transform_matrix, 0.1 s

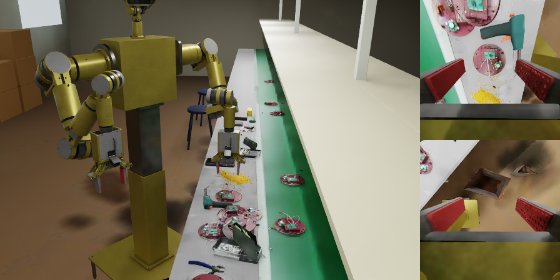R 417 -434 272, 1 -1 -100, -1 -100 1, 83. L 427 138 137, 0 0 -100, -81 -59 0, 81. Base. Camera 1445 -1009 855, -66 67 -34, 71 70 0
right matrix: 1.000 -0.005 0.010 0.417 -0.005 -1.000 -0.011 -0.434 0.010 0.011 -1.000 0.272; gripper: 0.083
left matrix: 0.585 -0.811 -0.001 0.427 -0.811 -0.585 -0.004 0.138 0.002 0.003 -1.000 0.137; gripper: 0.081
base: 0.000 0.000 0.000

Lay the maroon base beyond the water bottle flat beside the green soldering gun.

done
